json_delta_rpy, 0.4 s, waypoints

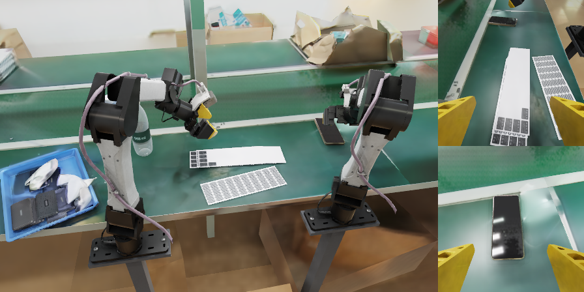R 341 -450 105, 68 -13 -72, -19 -98 0, 93. L 325 33 156, 3 -81 -58, -100 -5 2, 93. Camera -497 141 754, 76 -12 -64, -16 -99 0

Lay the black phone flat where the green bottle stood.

{"done": true}
